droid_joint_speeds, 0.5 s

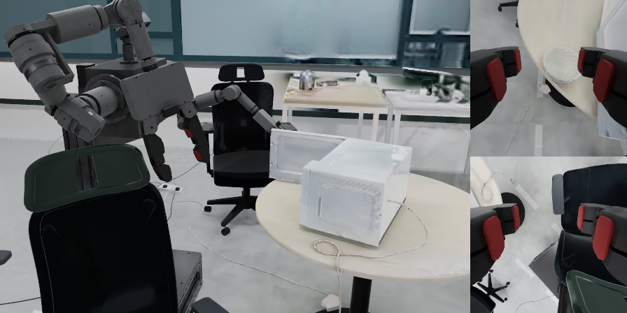R joints 55 40 158 108 116 -89 -82, 415 -417 384, 28 2 -96, -66 -72 -21, 106. L joints -81 -53 75 -115 -44 59 -9, 681 605 98, 76 -11 -64, -2 -99 14, 106. Torso joints 553. Base. Camera 796 -1549 847, -19 92 -34, 98 20 0

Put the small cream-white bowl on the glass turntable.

[0.00, 0.00, 0.00, 0.00, 0.00, 0.00, 0.00, 0.00, 0.27, -0.34, -0.08, 0.33, -0.66, -0.96, 1.07, 0.00, 0.000, 0.000, 0.000, 0.000]
